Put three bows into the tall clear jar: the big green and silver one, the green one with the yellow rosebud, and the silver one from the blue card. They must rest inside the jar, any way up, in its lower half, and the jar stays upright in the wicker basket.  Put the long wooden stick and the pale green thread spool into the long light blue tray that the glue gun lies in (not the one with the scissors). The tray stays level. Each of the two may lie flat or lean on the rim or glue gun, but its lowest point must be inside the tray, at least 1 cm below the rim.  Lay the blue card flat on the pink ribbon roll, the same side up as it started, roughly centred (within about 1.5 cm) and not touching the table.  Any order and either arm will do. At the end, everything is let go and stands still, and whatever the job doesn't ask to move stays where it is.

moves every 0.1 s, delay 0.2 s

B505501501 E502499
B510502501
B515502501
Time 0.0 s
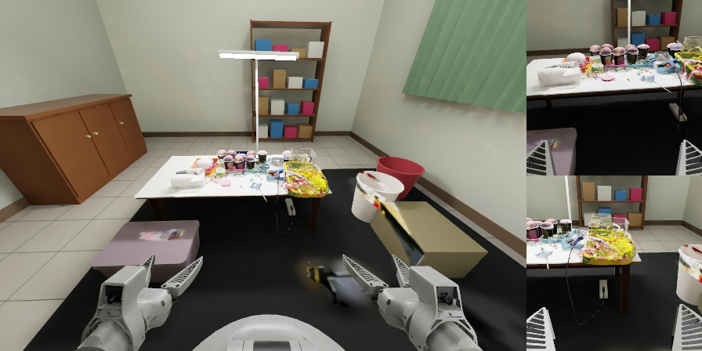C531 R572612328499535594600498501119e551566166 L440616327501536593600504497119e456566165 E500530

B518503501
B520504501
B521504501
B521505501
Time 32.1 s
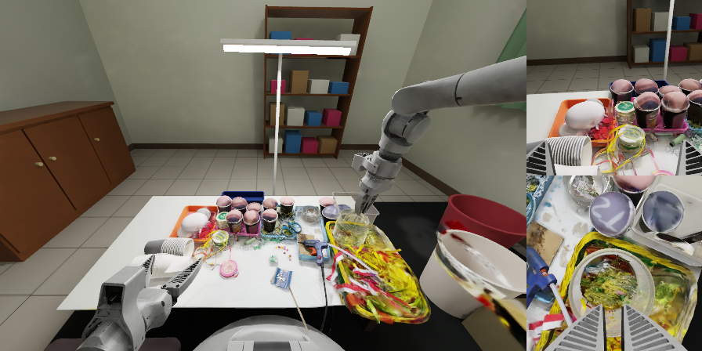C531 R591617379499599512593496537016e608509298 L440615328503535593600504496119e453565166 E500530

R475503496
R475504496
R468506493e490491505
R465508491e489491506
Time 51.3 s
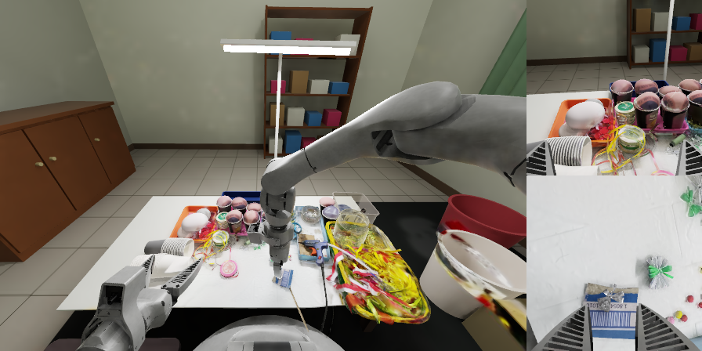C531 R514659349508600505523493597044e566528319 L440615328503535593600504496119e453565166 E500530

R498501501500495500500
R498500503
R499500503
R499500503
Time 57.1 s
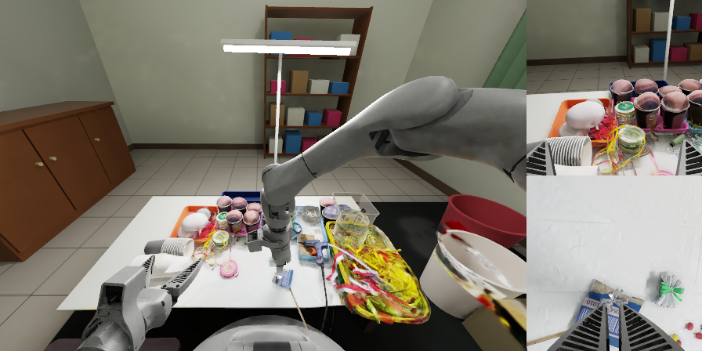C531 R513659349508600505495495600011e565526319 L440615328503535593600504496119e453565166 E500530

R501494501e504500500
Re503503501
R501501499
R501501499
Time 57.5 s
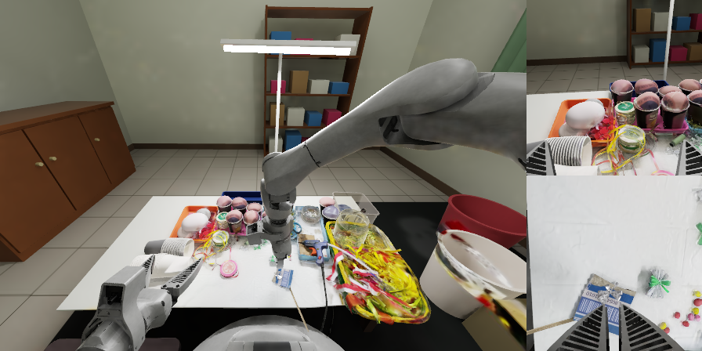C531 R513653349508600505495495600011e566522319 L440615328503535593600504496119e453565166 E500530

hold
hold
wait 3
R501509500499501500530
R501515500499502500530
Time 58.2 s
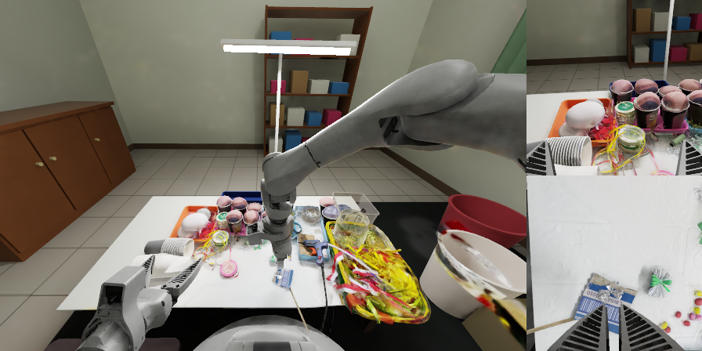C531 R513653349508600505495495600011e566522319 L440615328503535593600504496119e453565166 E500530

R499516500499503501516
R498510500
R499508500499502500500
R499508501
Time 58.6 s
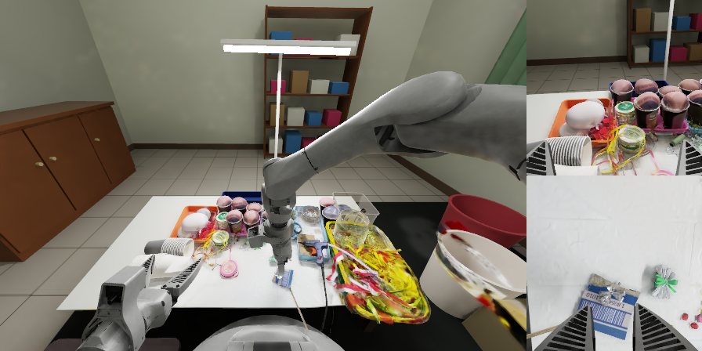C531 R514658349508600504497496600039e566525319 L440615328503535593600504496119e453565166 E500530

R499508499498502501500
R499507499
R499507501
R499507501499501500500
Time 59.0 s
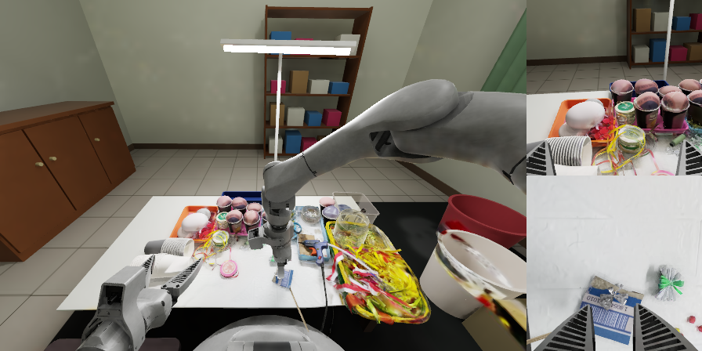C531 R514661349508600502499498600039e565528319 L440615328503535593600504496119e453565166 E500530

R498506502
R498505501
R499503501
R498502501
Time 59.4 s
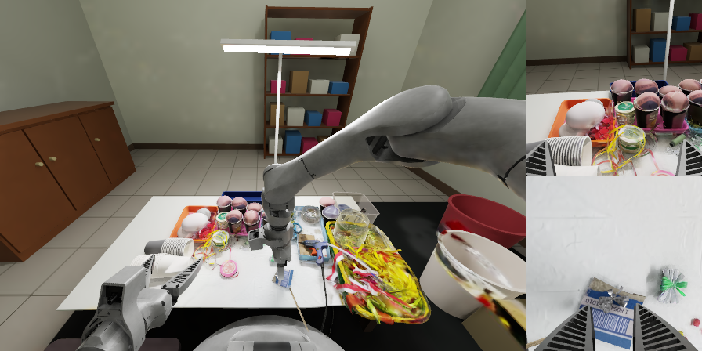C531 R515663349509600501500499600039e565529320 L440615328503535593600504496119e453565166 E500530

R498501501
R498501502
R498500502
R498500502
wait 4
R499504500500501500500
R499507501
R499508499
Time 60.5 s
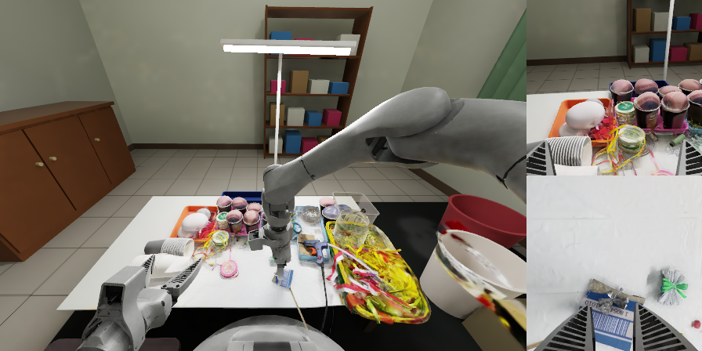C531 R514663349508600501501499600039e565530320 L440615328503535593600504496119e453565166 E500530

R499506499
R500506499
R501506500
R501505500
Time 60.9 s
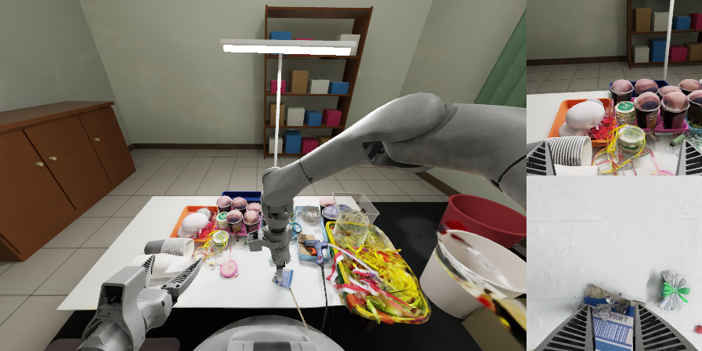C531 R514666350508600501501499600039e564532320 L440615328503535593600504496119e453565166 E500530

R500504500
R500504500
R501504500
R501502500
